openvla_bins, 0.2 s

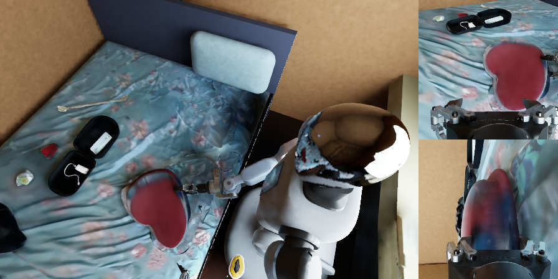R -173 270 1237, -96 15 24, 28 38 88, 76. L -167 502 896, -47 -21 85, 79 -54 30, 103. Camera 1266, 0 -49 -87

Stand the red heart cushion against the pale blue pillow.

128 128 128 128 127 128 87 128 128 128 128 128 128 255
